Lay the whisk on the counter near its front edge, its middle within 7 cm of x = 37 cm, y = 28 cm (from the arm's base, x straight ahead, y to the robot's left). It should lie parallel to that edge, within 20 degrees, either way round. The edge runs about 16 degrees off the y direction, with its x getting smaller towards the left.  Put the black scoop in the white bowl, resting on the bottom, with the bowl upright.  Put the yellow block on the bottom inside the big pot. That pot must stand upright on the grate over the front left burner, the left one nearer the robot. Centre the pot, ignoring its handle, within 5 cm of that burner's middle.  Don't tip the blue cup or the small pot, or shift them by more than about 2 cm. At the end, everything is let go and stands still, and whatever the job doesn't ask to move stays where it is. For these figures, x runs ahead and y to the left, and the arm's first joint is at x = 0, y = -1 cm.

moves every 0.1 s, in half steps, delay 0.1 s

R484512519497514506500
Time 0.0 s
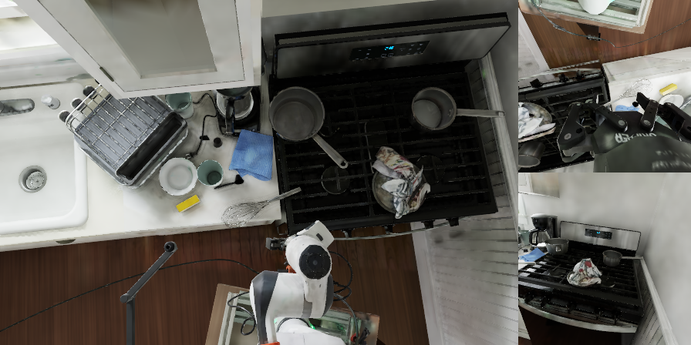C580 R521787245493599510400492506088e525711118

R468522539496526509500
R437544575490550519500
R415562606483570523500
R400574628476582528500
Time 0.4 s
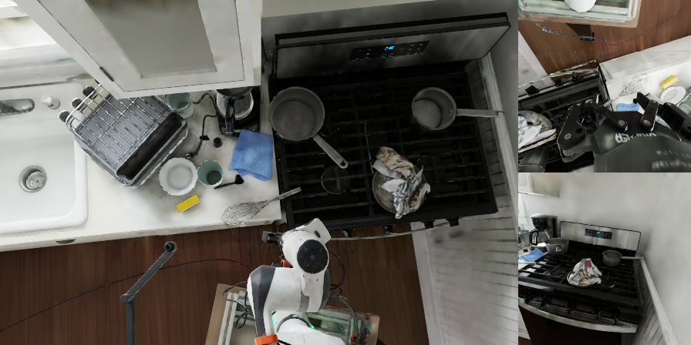C580 R516790249489599511403487521088e525707124

R395582643470588529500
R394584649466590530476
R393586655464592530476
R391584654462592529460
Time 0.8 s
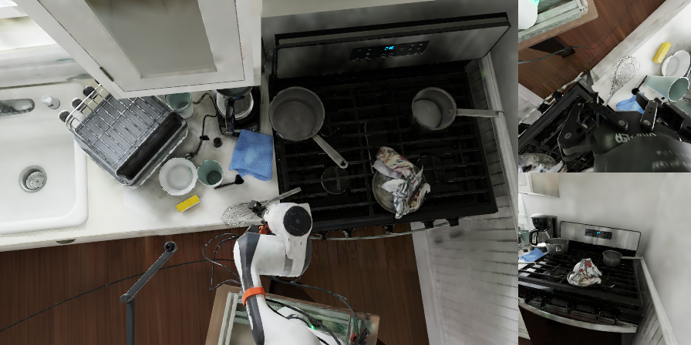C580 R500801266479598506423480560082e523697150

R389584654462590529461
R396578641465580526463
R405574626465572524472
R425564596474554519481
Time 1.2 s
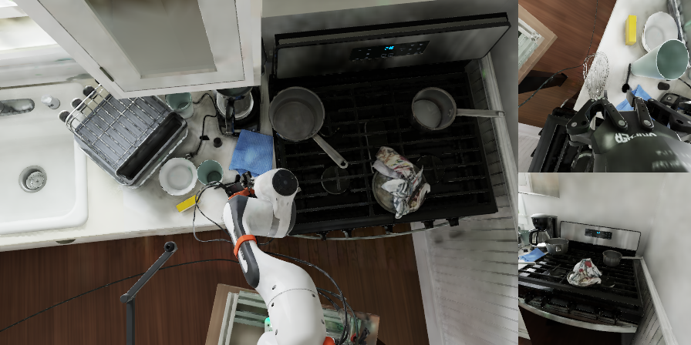C580 R485813285469595501457485589044e524695180

R442552570481538515490
R463530544490524510500
R477510526495516505500
R485496513497510504500
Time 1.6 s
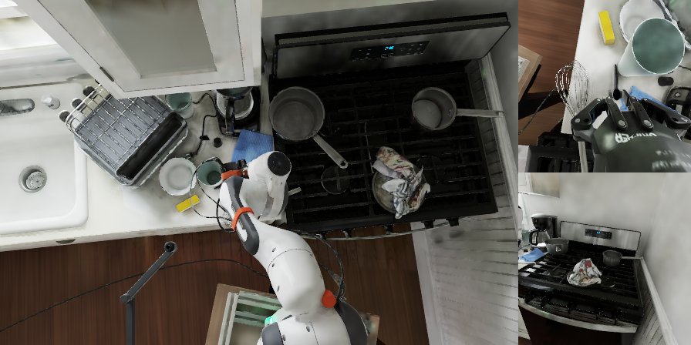C580 R478822294463593497474492596030e525699197

R490488508500508502500
R493488505500506502500
R493490503
R496492501
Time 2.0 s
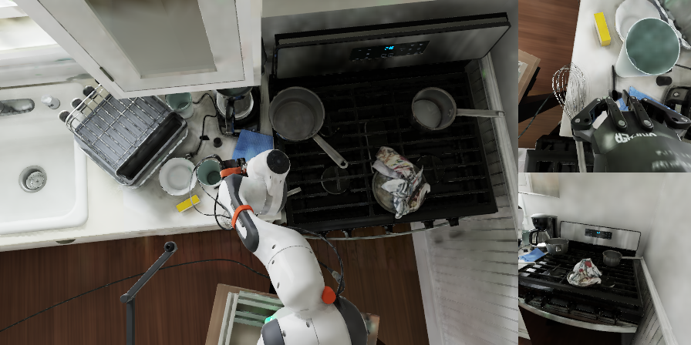C580 R477822296463593498476493597030e525699198

R498494500
hold
hold
hold
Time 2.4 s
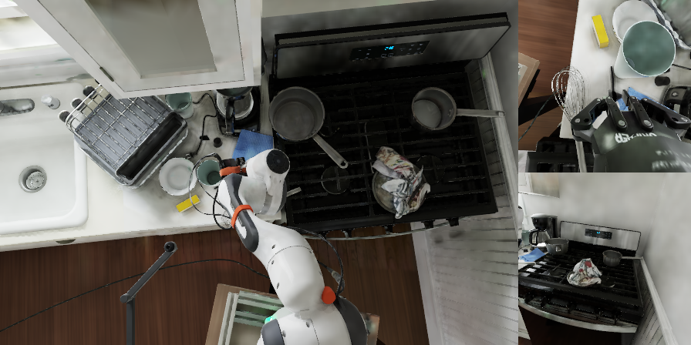C580 R476822296462593498478493597030e525699198

hold
hold
hold
R503500496
R503502496
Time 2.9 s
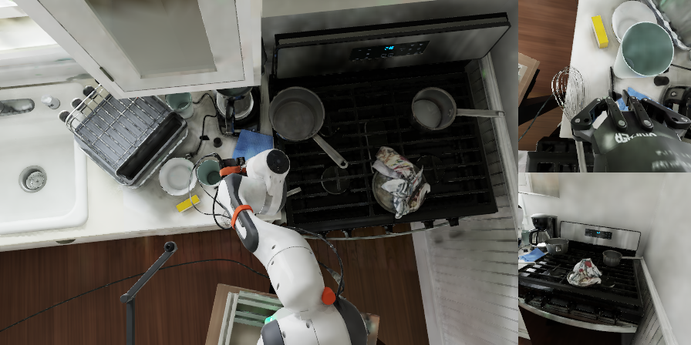C580 R476821296462593499478493597030e525699198

R503502496
R493522495
R485542495
R474566495
R467586500
R467582502
R469570504
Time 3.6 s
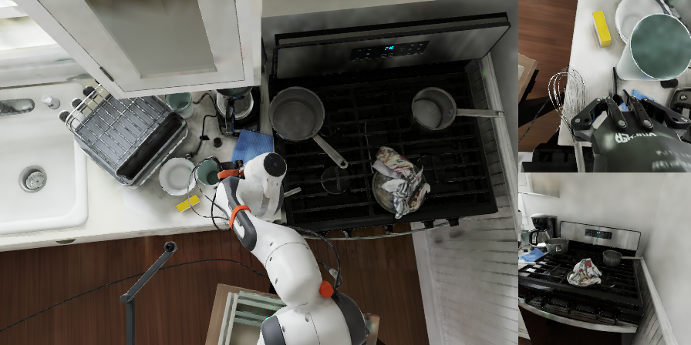C580 R474828295462593498478493597030e525701201

R476546508
R484528509
R488514510502498500470
R490510510502498500470
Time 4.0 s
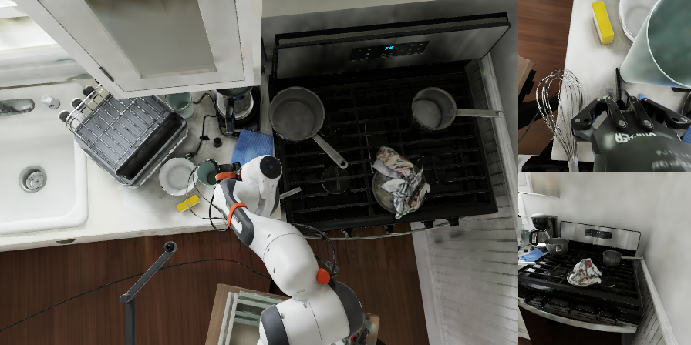C580 R472834294462593497478494597029e525703206

R490508510502498500472
R490508510502498500482
R490508510502498500491
R494508509
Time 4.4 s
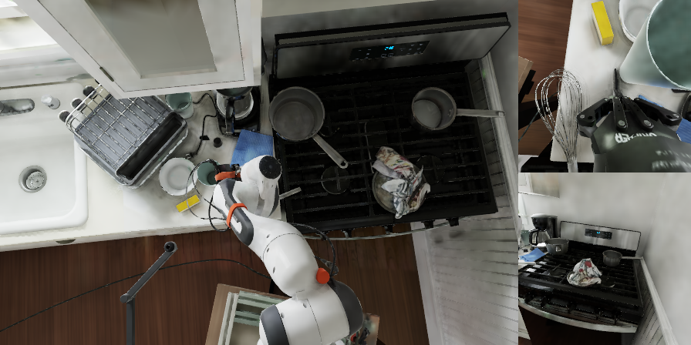C580 R471834294462593498478493597004e525703206

R499508508
R501508504
R502508502
R502508498
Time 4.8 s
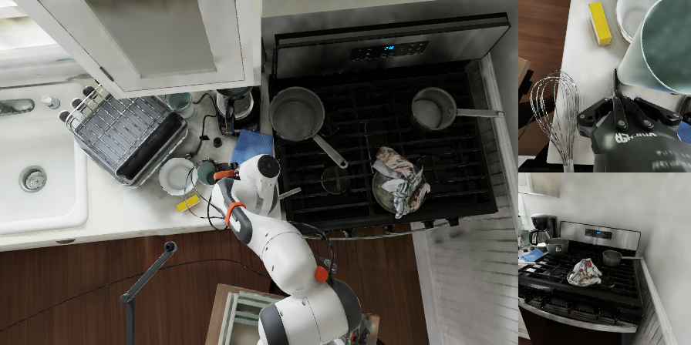C580 R470834295462593498478493597004e524703206

R502508498
R503508496
R503508496
R503508496
R503508496
R503508496
R503508496
R503508496
R503508496
R507488493
R512466488
R517426465496502501496
R521388441494502501496
R516352417490504500496
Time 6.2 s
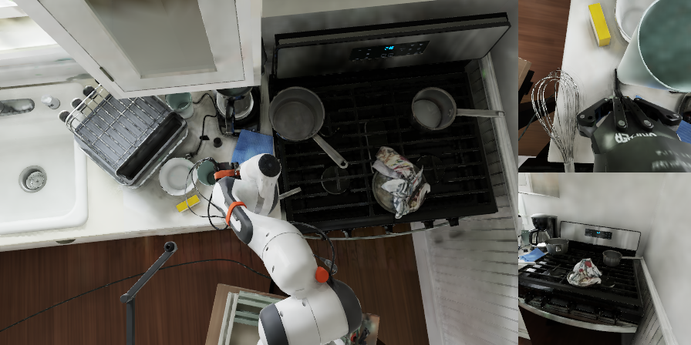C580 R471832295461592497478494597004e524702204

R513334401488504500496
R492332401486508497496
R475338408484510497496
R443356434483510495496
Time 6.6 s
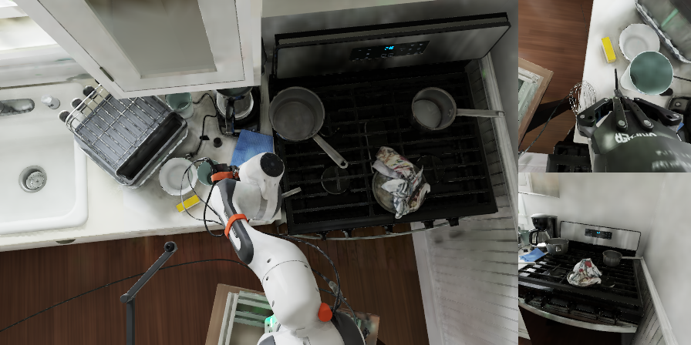C580 R469811287459591492479499598004e524697190

R416372458481510494496
R391396485481508494496
R377418505481508494496
R372452522481506492496
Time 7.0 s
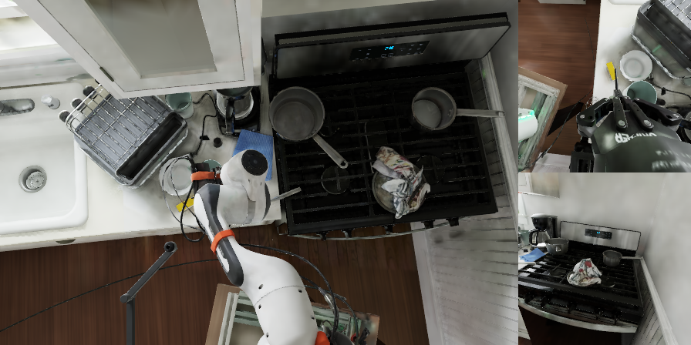C580 R455793281459590487482506598004e522695183

R365478535481504492496
R373518549481502492496
R379546560481502494496
R411578573480504496496
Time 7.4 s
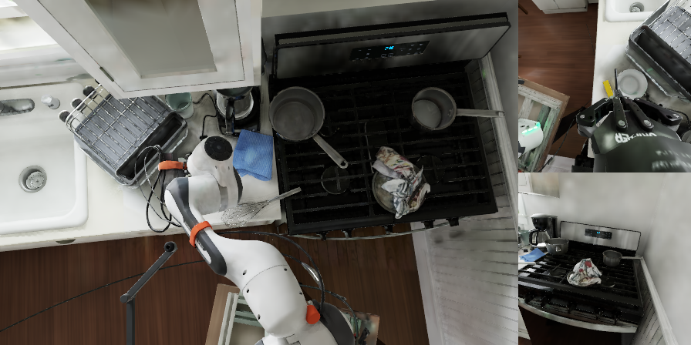C580 R435790285460590482483512598004e519699196

R437600584482504497496
R464608581484506497496
R480608572488506498496
R484594552493504497496
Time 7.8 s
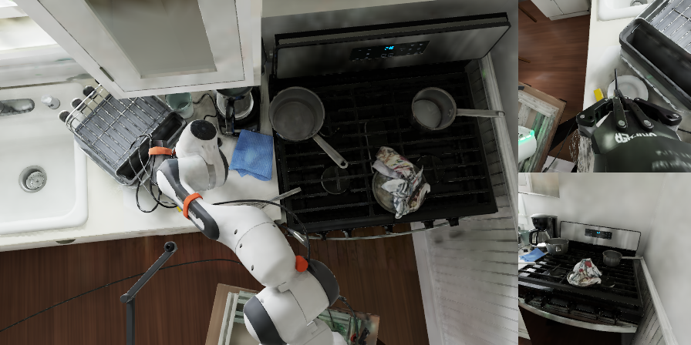C580 R425807294459587474484521596004e515710215

R485578536497504495496
R484558521
R484542511
R487524506
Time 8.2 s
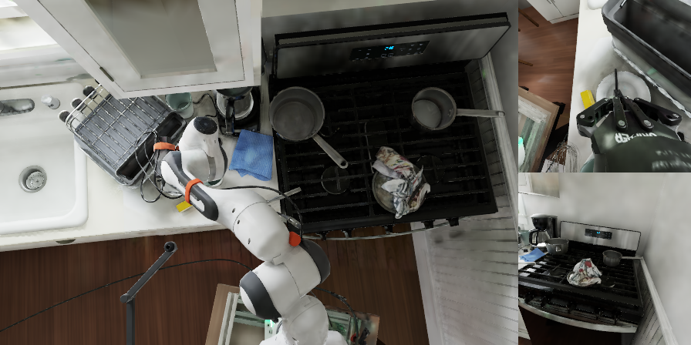C580 R422823298458586471485525596004e513720226

R491512502
R499496504
R505490505
R509488506503500494523
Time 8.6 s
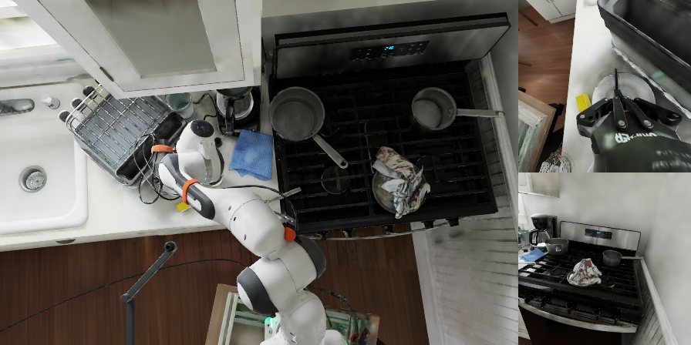C580 R420828298458586471485525596004e511722227

R511488506503502494523
R511488506503502494521
R507486505503502496512
R506486503
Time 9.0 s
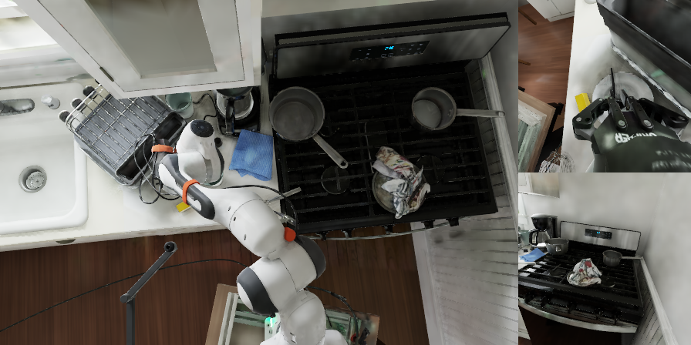C580 R420828298459587471485525596024e511722227

R504486501
R505488497
R503492494
R503496493
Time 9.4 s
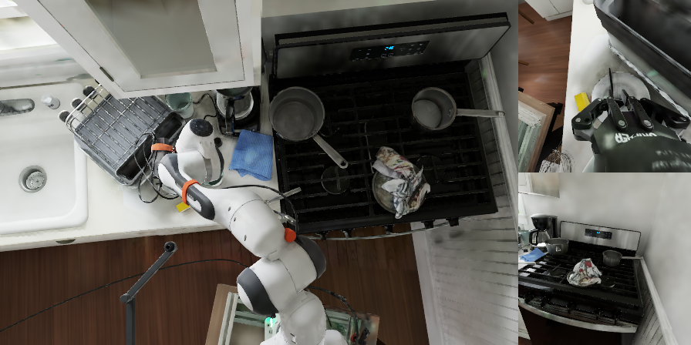C580 R420827300459587473486524596026e511722227

R503498493
R504502491
R504502491
R503502493
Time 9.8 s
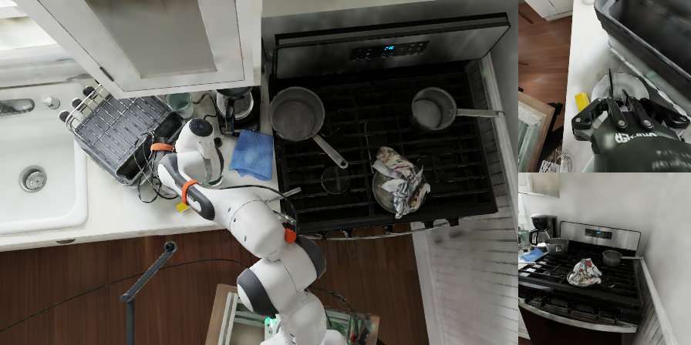C580 R420826299459587473486524596026e511721227

R503500494
R503498496
hold
hold
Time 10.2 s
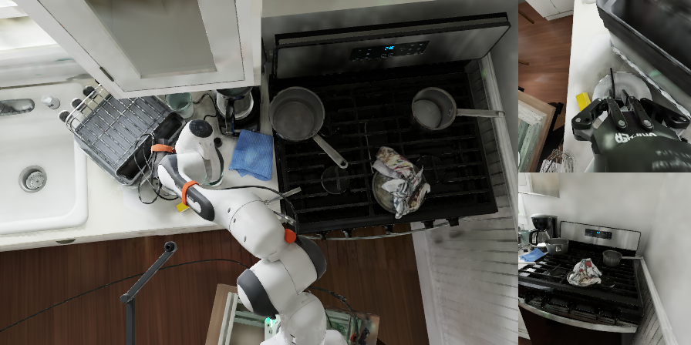C580 R421826299460587472486524596026e511721227

hold
hold
hold
hold
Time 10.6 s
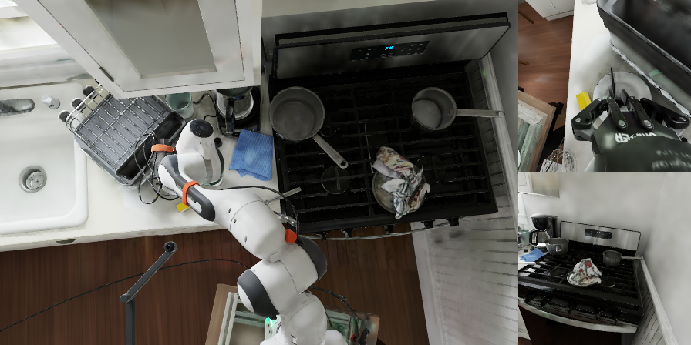C580 R421826298460587472486524596026e512721226

hold
R509478506
R519456510500498498500
R541412508505494495500
R556374507512492492500
R583358493519486487500
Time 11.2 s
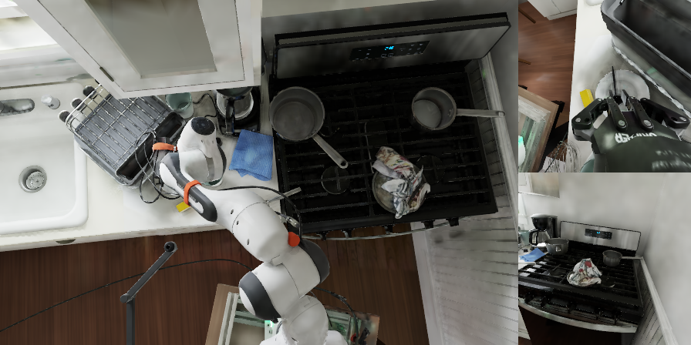C580 R424820299461588472486524596026e513718224

R602356479526484483500
R631388464526480479500
R653420454526478479500
R672462451525478478507
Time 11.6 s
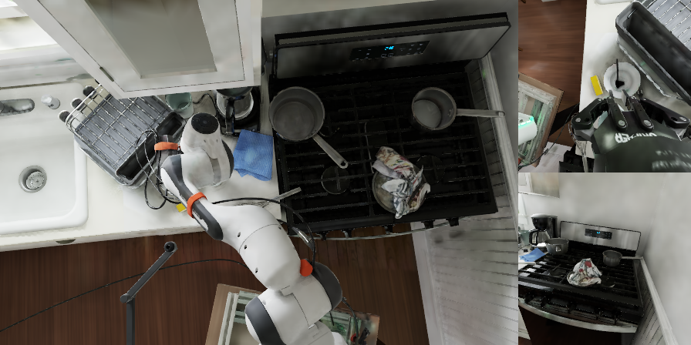C580 R438799297470593479481516597026e517707211

R682490453522478480507
R684516454522478480510
R679530457522478482505
R670542461522478482508
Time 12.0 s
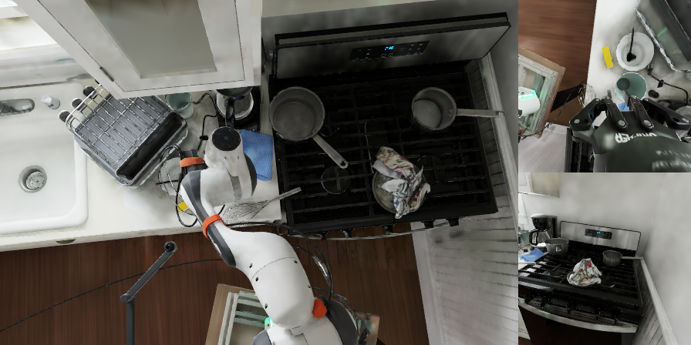C580 R464797291482597485474510596035e521698194

R666546462521478484500
R661548466521478484505
R659546467521478484500
R641544474519480485500
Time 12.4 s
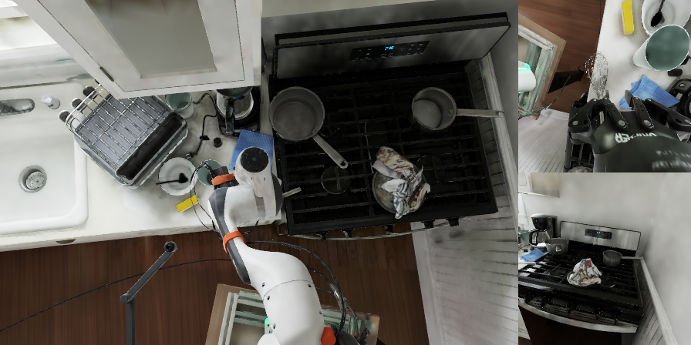C580 R490805284493599491467507594043e524695183

R624540479519480487500
R585536490516484491500
R557532499513486494500
R527518507511488498500
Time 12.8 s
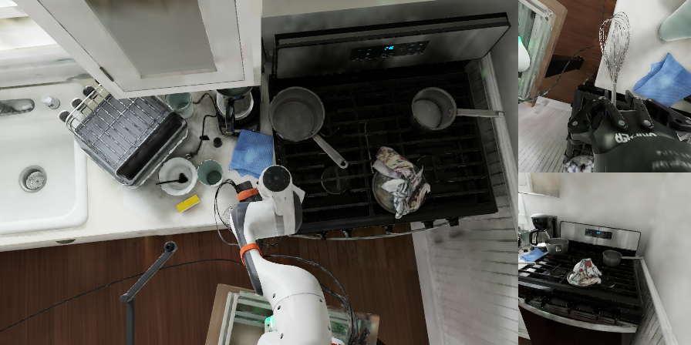C580 R509813279500600495463504593044e525694176

R509506516508490500500
R502496521508490501500
R499490524508492501500
R499490524508492501500
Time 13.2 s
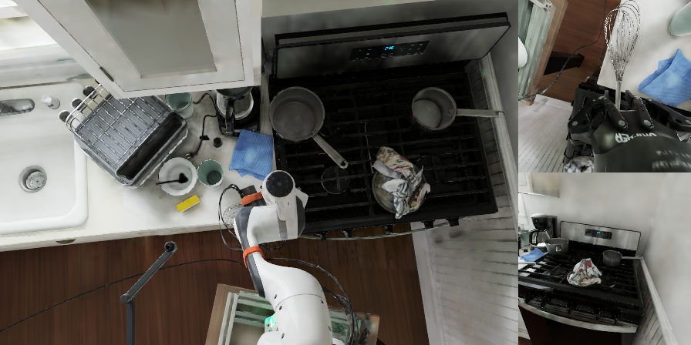C580 R511816277501600496461504592044e525694175

R500490522508492501500
R499492518506494501500
R498494512
R497496507
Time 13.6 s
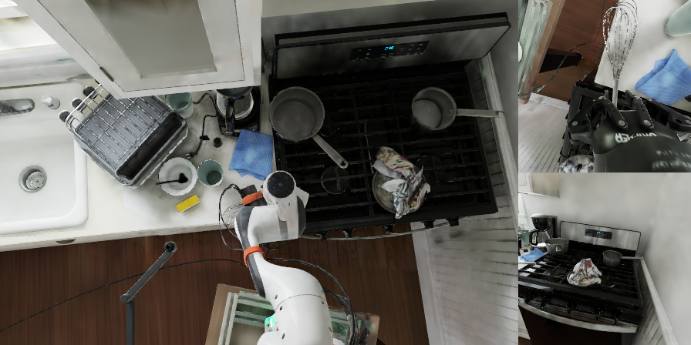C580 R511815280501600499459501591044e525694175

R497498506
R497498504
R497500504
R496500501
R496500501
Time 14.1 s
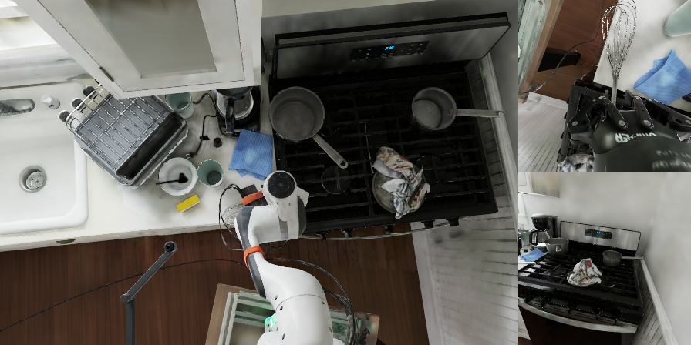C580 R511814280501600500458500591044e525694174

hold
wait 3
R500524500500502498500
R500546500501502496500
R500570502503504493500
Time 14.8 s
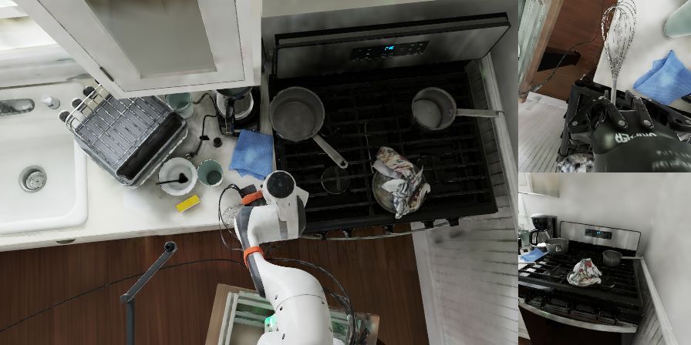C580 R511815280501600500458500591044e525694175

R500590500503506493500
R496584497503506493500
R494570497503506494500
R494544497503506496500
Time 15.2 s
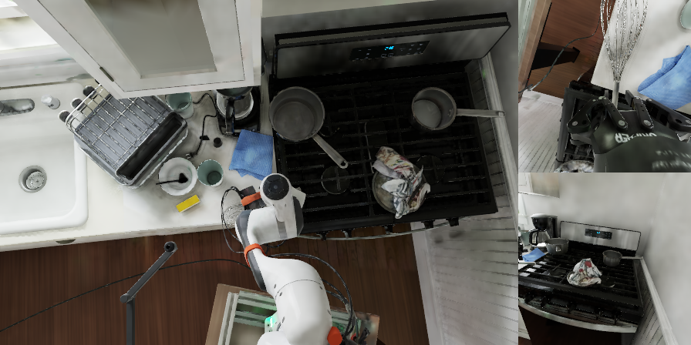C580 R512825281505600501458501591044e526695181

R496522497
R497510495502504500460
R497504495502504500460
R497504495502504500460
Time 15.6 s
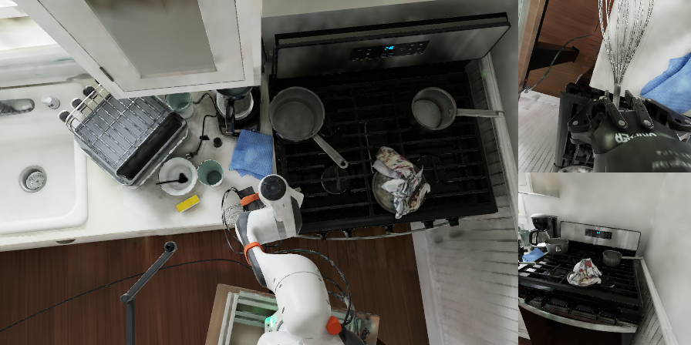C580 R512829281506600501458501591037e526695185

R497504495502504500468
R499504496502504500477
R501504494502502500485
R501480494502502500485
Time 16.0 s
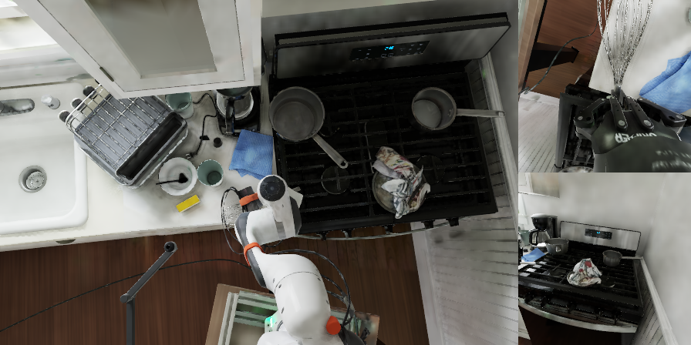C580 R511829281506600502459500591015e526695184

R501458494500502500485
R464444487499512508490
R426434480495522513490
R391454473494530519490
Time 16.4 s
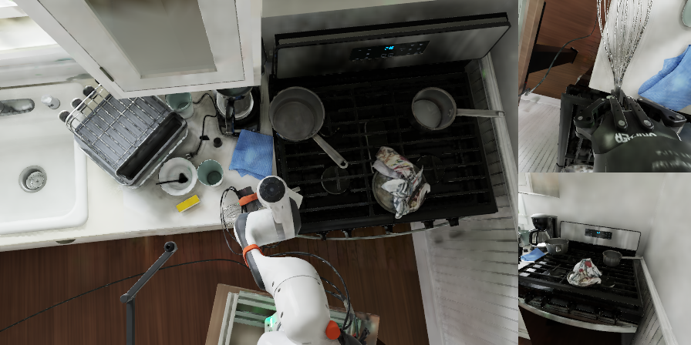C580 R509826281504600503462499593015e525695182

R369478471492532523490
R379510473490530522490
R395534476488526520490
R429552487491518515490
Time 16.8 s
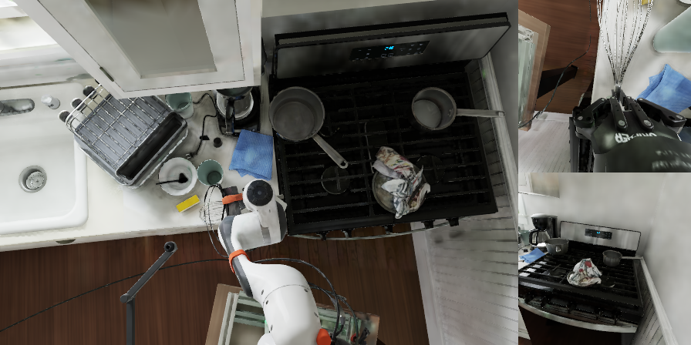C580 R493824277496600501477498597015e523695180

R454564497494512511490
R471558503496508509490
R479548504497504507490
R483528505497502506490
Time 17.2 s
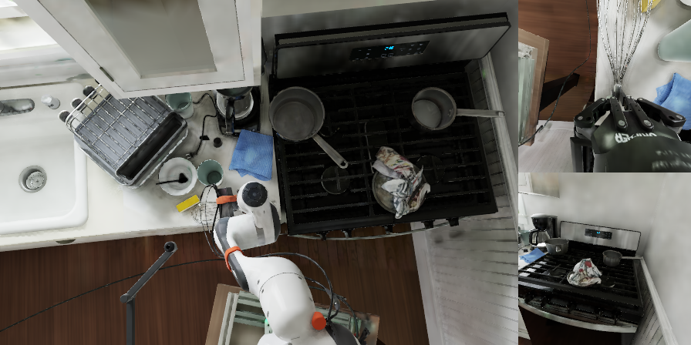C580 R487832275492600499482500598015e523696186

R485512505
R487504504499502504529
R487504504497502504529
R487504504497502504529
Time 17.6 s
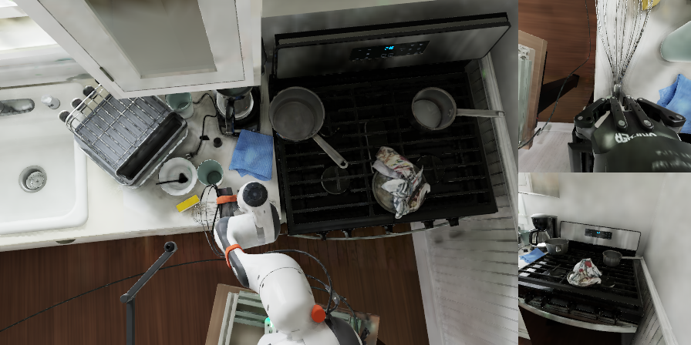C580 R487834275491600499483500599019e523696188

R487502504497502504521
R489498506499500504512
R493496507
R497496507
